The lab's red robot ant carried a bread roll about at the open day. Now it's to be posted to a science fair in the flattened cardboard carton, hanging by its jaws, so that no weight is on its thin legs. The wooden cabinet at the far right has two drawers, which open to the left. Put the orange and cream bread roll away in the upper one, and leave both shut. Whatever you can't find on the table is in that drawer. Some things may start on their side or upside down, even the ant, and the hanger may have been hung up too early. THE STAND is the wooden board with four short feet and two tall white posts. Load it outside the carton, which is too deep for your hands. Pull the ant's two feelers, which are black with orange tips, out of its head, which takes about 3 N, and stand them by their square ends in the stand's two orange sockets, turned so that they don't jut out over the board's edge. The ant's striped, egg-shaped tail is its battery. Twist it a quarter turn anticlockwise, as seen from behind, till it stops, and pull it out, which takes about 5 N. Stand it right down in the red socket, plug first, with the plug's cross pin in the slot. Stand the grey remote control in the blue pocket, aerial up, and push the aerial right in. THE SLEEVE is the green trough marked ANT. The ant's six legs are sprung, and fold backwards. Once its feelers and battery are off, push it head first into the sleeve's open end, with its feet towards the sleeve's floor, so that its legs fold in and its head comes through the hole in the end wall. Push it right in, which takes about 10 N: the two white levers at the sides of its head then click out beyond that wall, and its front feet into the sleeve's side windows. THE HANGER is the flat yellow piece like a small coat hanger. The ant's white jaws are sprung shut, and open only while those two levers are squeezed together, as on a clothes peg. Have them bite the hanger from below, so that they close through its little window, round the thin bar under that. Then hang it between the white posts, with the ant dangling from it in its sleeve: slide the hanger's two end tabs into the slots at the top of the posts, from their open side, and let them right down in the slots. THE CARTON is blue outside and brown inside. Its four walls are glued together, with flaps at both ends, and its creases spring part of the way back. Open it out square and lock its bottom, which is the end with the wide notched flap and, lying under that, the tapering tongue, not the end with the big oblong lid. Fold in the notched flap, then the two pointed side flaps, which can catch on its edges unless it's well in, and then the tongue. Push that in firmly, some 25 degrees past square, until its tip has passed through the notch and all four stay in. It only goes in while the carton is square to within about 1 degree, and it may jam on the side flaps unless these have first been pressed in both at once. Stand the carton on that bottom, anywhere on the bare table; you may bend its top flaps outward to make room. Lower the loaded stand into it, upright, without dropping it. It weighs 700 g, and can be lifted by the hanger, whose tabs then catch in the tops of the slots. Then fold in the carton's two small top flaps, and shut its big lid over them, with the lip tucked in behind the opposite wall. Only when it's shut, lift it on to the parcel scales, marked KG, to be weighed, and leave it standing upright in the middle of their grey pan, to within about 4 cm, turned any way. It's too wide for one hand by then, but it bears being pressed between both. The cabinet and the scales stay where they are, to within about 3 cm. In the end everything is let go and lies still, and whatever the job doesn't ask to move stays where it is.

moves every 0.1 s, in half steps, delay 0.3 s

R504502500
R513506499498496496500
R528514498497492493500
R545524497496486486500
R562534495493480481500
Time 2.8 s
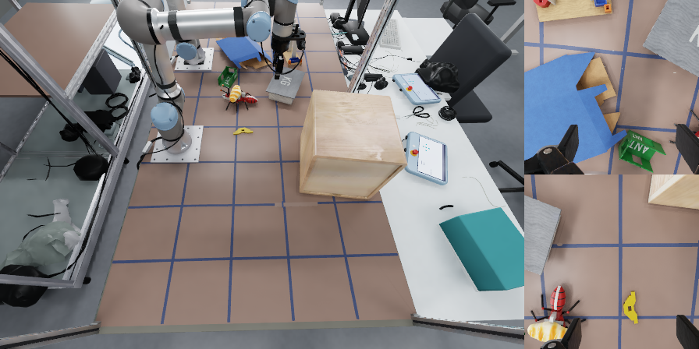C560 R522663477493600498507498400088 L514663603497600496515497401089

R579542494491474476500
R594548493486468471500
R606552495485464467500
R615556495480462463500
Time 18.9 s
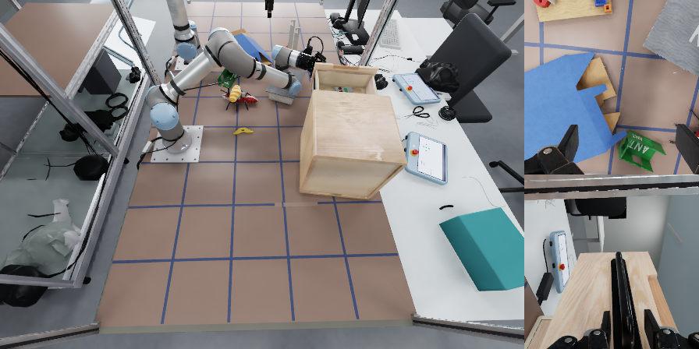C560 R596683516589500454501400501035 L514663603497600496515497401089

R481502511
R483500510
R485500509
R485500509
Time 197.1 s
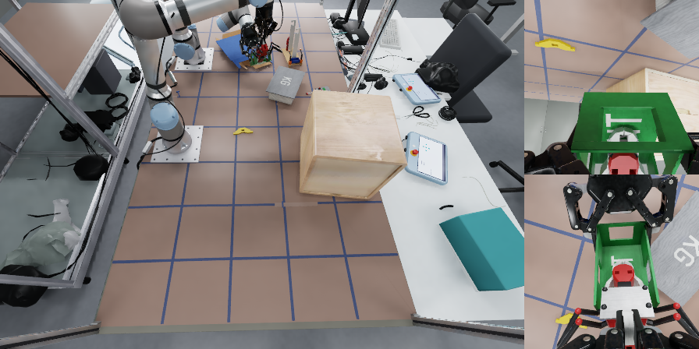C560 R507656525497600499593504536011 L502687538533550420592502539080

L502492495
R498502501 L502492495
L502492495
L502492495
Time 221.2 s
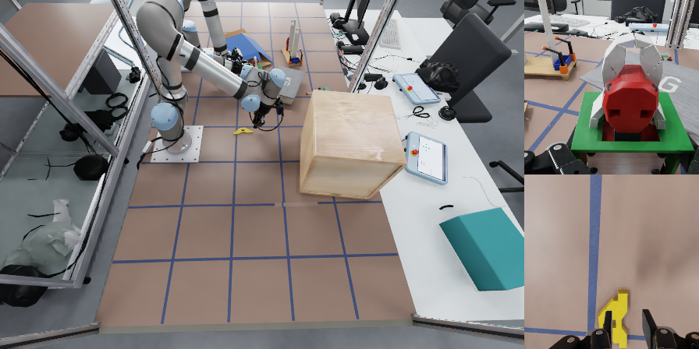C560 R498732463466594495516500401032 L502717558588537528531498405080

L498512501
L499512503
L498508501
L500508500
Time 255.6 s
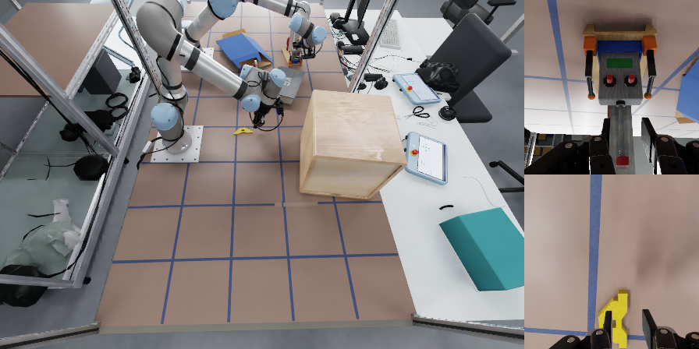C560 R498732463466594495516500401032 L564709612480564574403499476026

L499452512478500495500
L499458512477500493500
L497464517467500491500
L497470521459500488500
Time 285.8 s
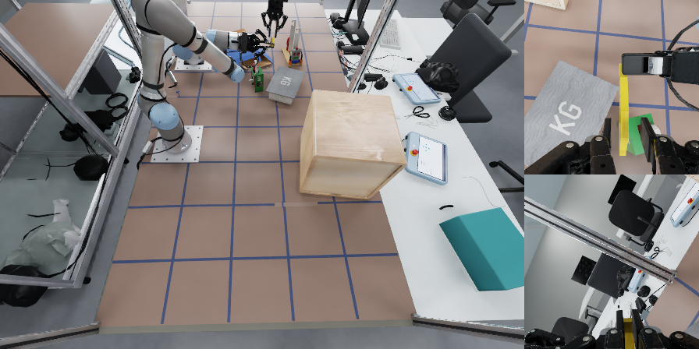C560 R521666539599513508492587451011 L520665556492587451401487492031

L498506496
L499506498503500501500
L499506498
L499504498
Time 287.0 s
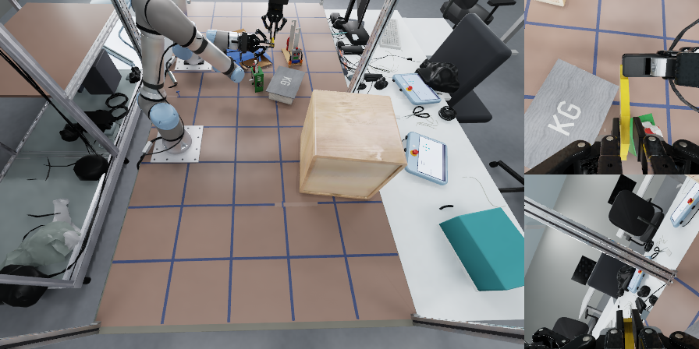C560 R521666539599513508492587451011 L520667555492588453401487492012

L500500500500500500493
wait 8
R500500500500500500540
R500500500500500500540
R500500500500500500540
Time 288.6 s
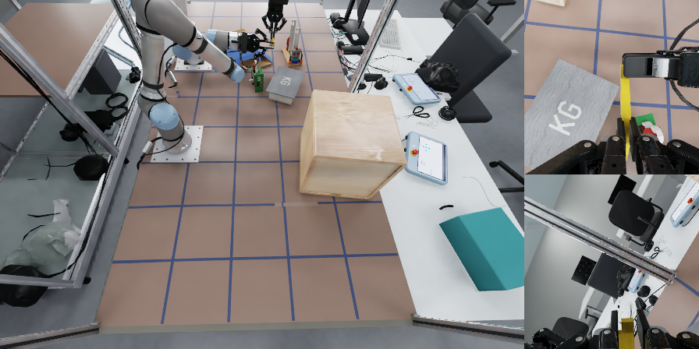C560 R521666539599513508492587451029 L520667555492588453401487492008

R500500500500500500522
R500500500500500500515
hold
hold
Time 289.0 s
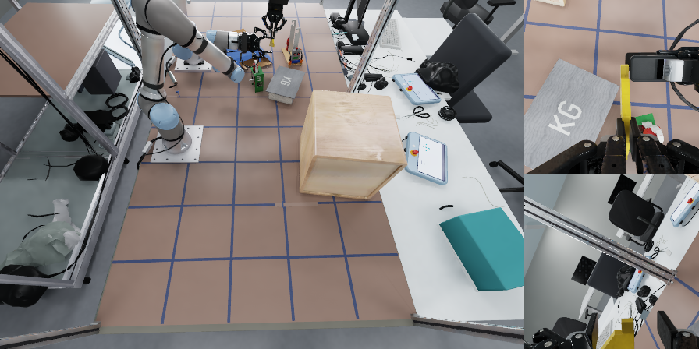C560 R521666539599513508492587451065 L520667555492588453401487492008

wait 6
R491498500
R484498499
R477496498
R472498498
R472496498
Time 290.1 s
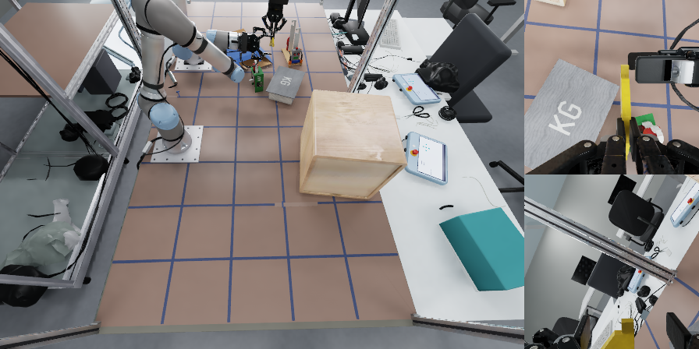C560 R521665539599513508492587451074 L520667555492588453401487492008

R472498498
R475498498
R477498498
R479498499
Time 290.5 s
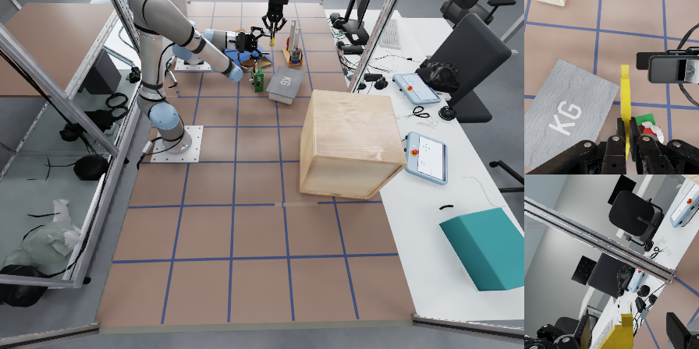C560 R518665539599513508492587451074 L520667555492588453401487492008

R481498498
R482498500
R484498499
R486498498
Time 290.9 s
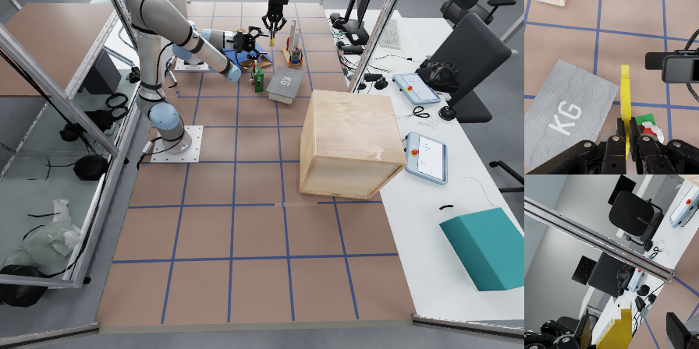C560 R516665538599513508492587451074 L520667555492588453401487492008

R488498499
R488498499
R488500499
R488500499
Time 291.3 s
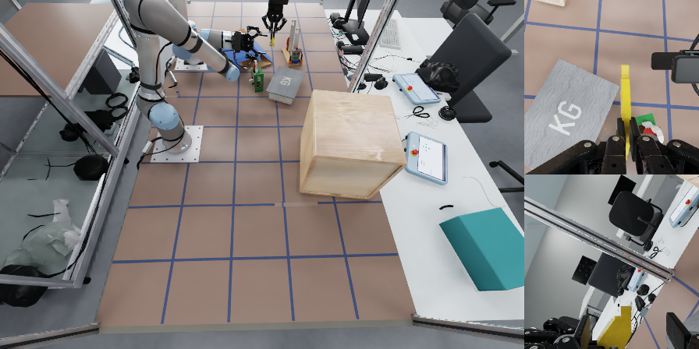C560 R514664538599513508492587451074 L520667555492588453401487492008

R490500498
R491500500
R491498500
R491498500
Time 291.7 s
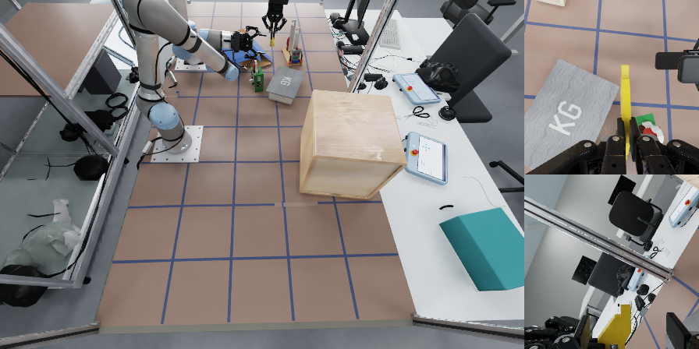C560 R512664538599513508492587451074 L520667555492588453401487492008

R491498500
R491500500
R491500500
R493500499
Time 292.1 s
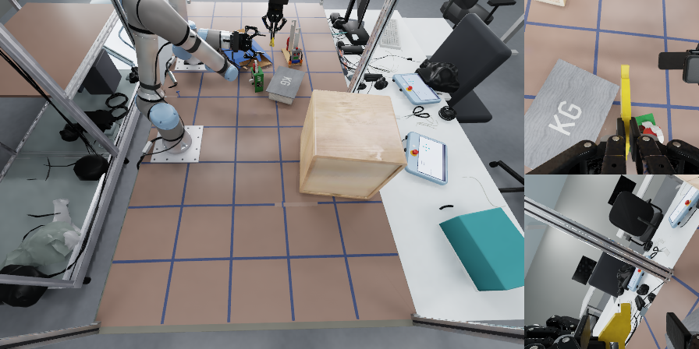C560 R512664538599513508492587451074 L520667555492588453401487492008

R493500499
R496500500
hold
hold
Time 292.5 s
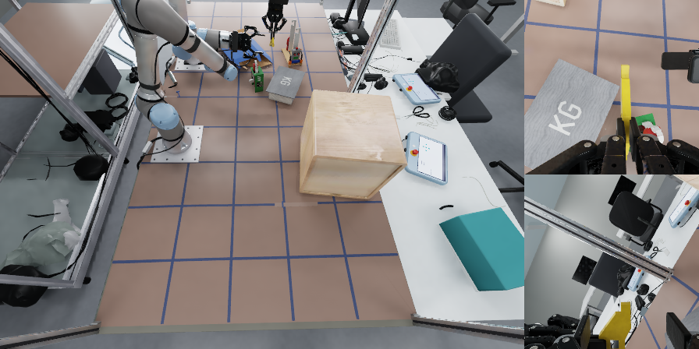C560 R511664538599513508492587451074 L520667555492588453401487492008

hold
R498506501496500500500
R494518507489496501500
R487536515478492499500
R479558525463488497500
R469578537448482498500
R459596544436478495500
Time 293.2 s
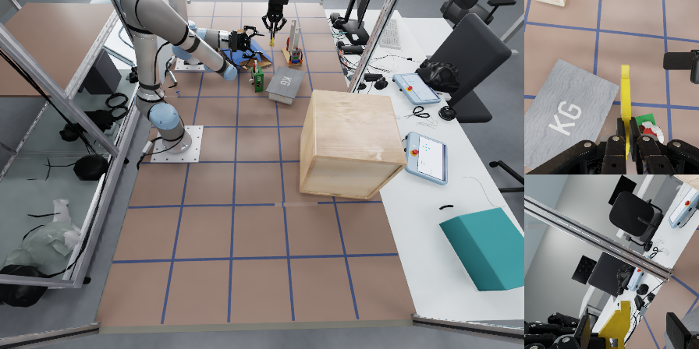C560 R510664538599513508493586450074 L520667555492588453401487492008

R450612548424474494500
R441622548416470491500
R434628547413468490500
R430628544410466487500
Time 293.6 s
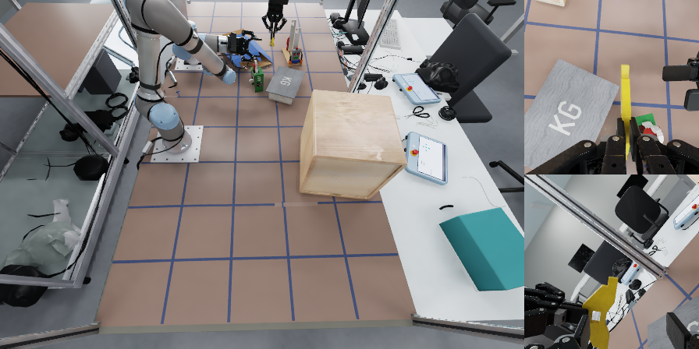C560 R507673542598514512497575434074 L520667555492588453401487492008

R426626539412466486500
R425618533415468484500
R429608527422470484500
R435594522431472486500
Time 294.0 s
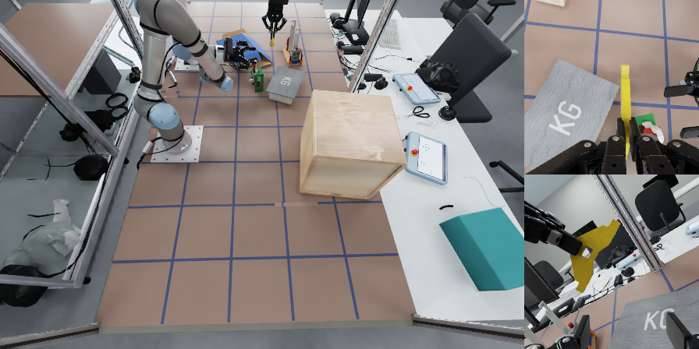C560 R499687548597516519510547412074 L520667555492588453401487492008

R446578517443478487500
R460556510458482491500
R474538506472490493500
R486522502485494496500
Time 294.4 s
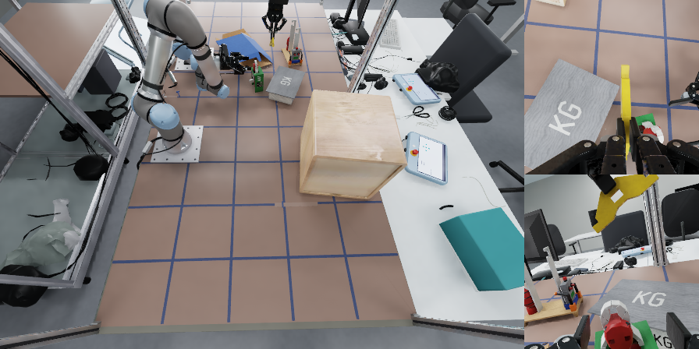C560 R490700551595517526524515404074 L520667555492588453401487492008

R492512502492496497500
R496506502
R498504501
hold
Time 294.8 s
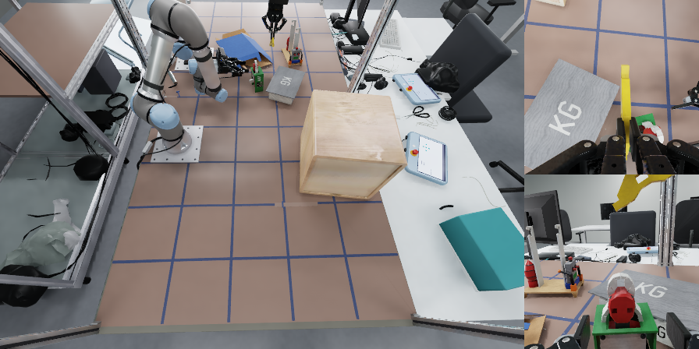C560 R487705552594518529529501404074 L520667555492588453401487492008

hold
hold
hold
hold
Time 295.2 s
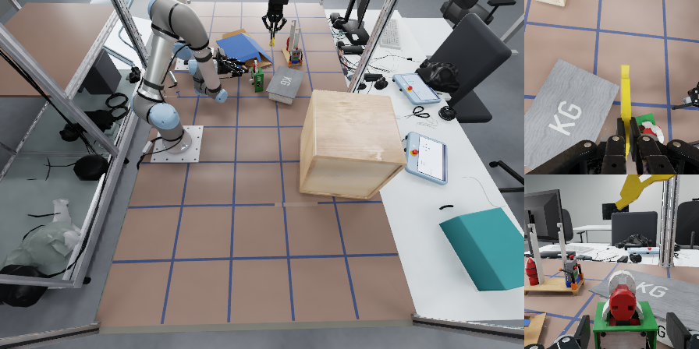C560 R486706552594518530530499405074 L520667555492588453401487492008

hold
L497502499501504497493
L490508498504512494493
L480520496507526488493
L469532495513544481493
L455546494519562474493
L446556494523578469493
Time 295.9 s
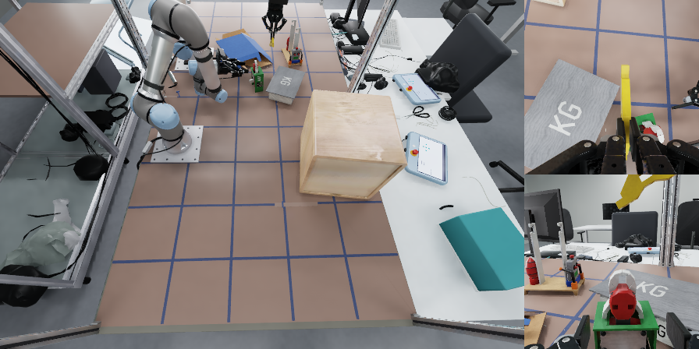C560 R486706552594518530530499405074 L520667555492588453401488494008

L438562496528592465493
L435566497530602461493
L432566501531610463493
L433564503532614465493
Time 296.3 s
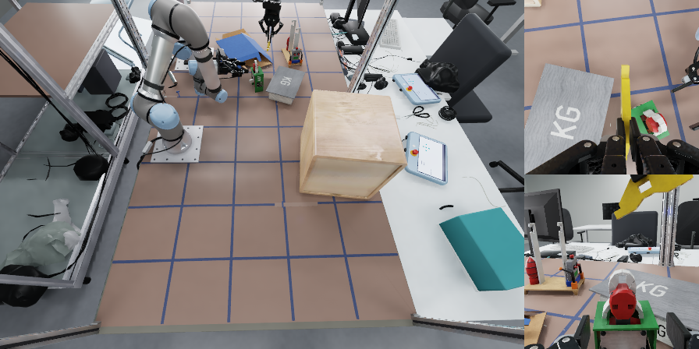C560 R486706552594518530530499405074 L515672554491592461401497516008

L435560506533614467493
L440554508533610471493
L445546510531602477493
L454538510528590480493
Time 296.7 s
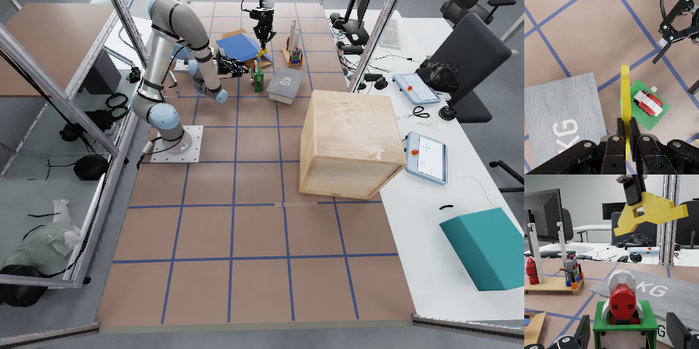C560 R486706552594518530530499405074 L507680554492597477418507557008

L463528511524574484493
L473520508517556490493
L483512506513536494493
L490508502507520497493
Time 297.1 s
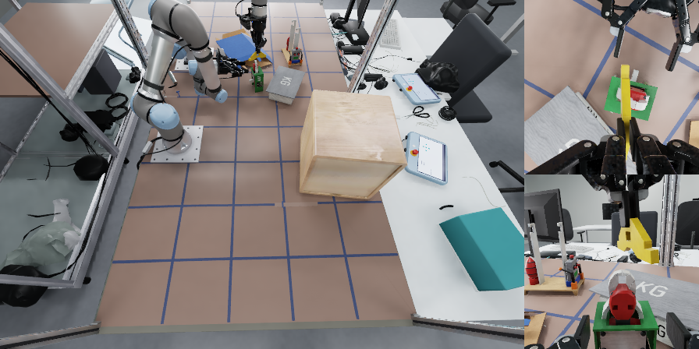C560 R486706552594518530530499405074 L500686555497600493451505587008

L495504503504510498493
hold
hold
hold
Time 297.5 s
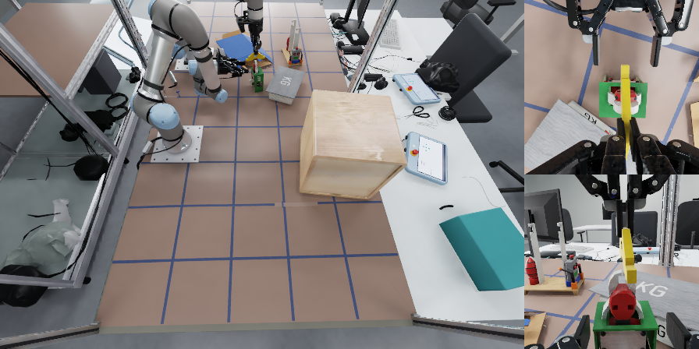C560 R486706552594518530530499405074 L498688556499600499468501595008

hold
hold
R511504504
R521508508
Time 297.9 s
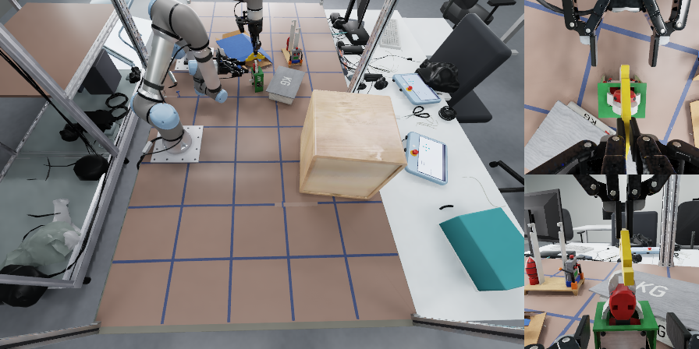C560 R486706552594518530530499405074 L497688556499600500469500595008

R530512512
R537516513
R537518513500498500500
R535518512
R532516512
R528514509
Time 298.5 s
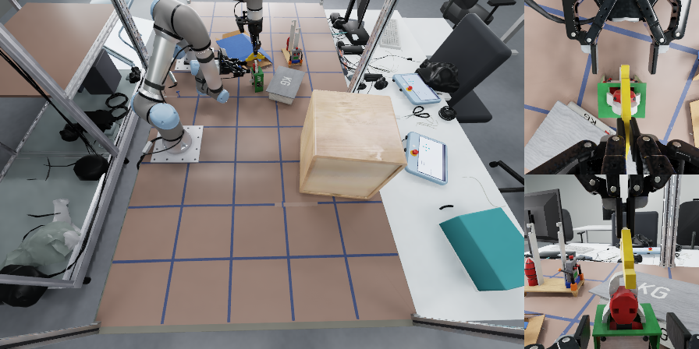C560 R489707553594517530530500405074 L497688556499600500469500595008

R527512510
R526510508
R523508507
R520508506
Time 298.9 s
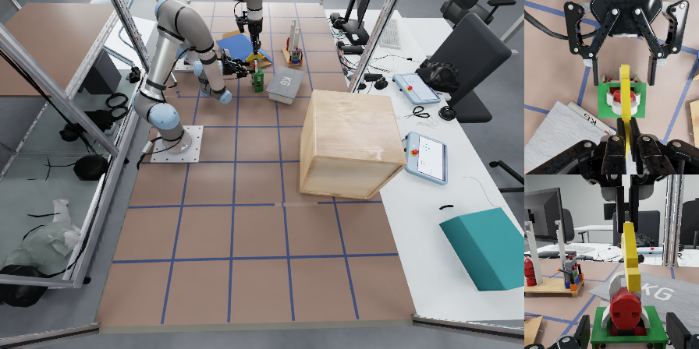C560 R493709555594517531531500405074 L497688556499600500469500595008

R520508506
R518508505
R515506504
R513506505
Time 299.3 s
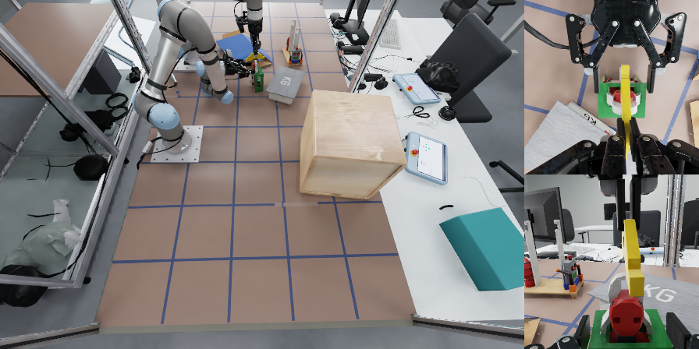C560 R496709556594517531531500405074 L497688556499600500469500595008

R512506503
R511506504
R511506504
R511506504
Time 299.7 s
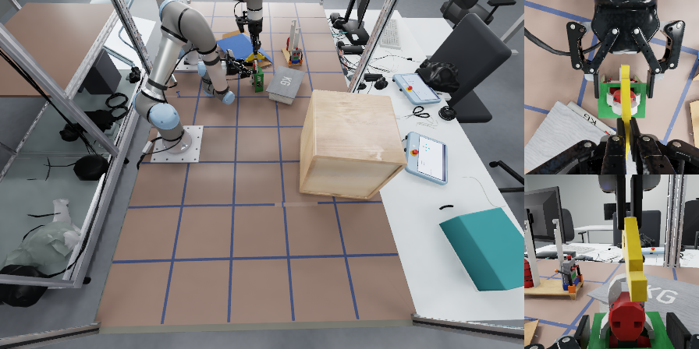C560 R498710556594517531531500405074 L497688556499600500469500595008

R510506502
R510506502
R508504503
R508506503
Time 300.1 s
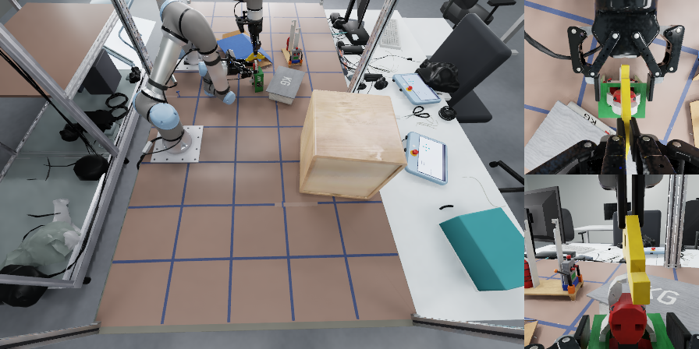C560 R499710557594517531531500405074 L497688556499600500469500595008

R508506503
R508506503
R507506501
R507508501
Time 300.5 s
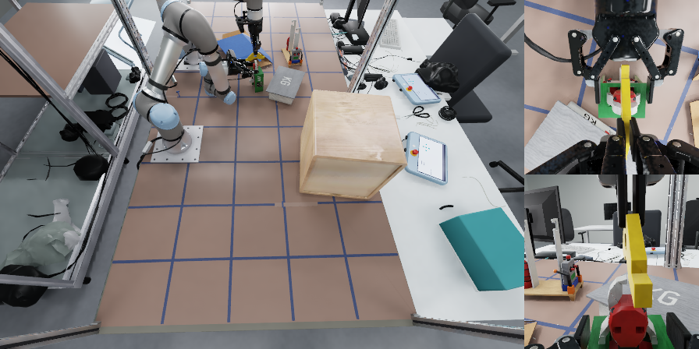C560 R500710557594517531531500405074 L497688556499600500469500595008

R507508501
R507508501
R507506501
R504504500
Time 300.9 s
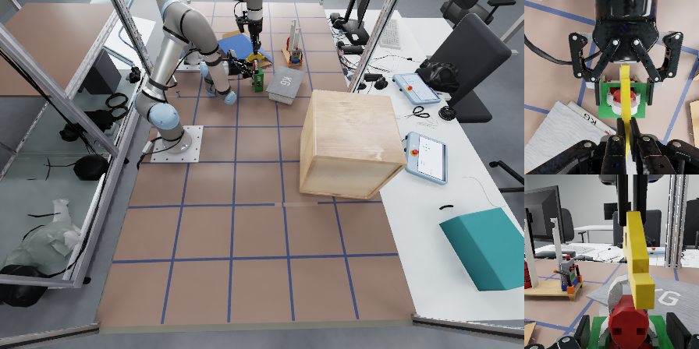C560 R500711557594517531531500405074 L497688556499600500469500595008

R504504500500500500460
R503504501500500500460
R503504501500500500460
R500502500
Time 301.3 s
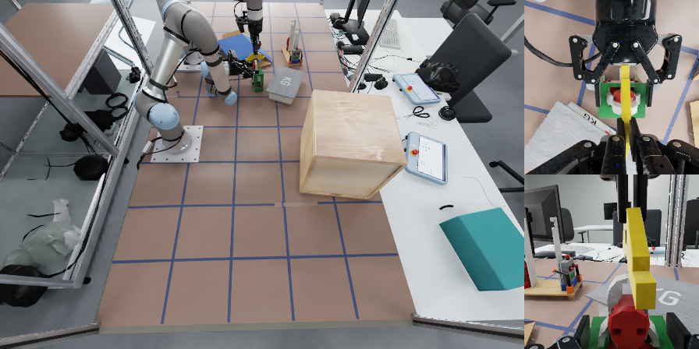C560 R501711557594517531531500405074 L497688556499600500469500595008

R500502500500500500460
R500500500500500500460
R500500500500500500463
R500500500500500500463
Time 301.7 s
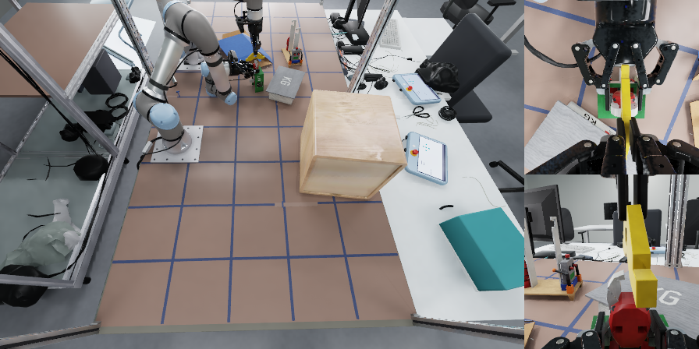C560 R501712558594517531531500405041 L497688556499600500469500595008

R500500500500500500463
hold
hold
hold
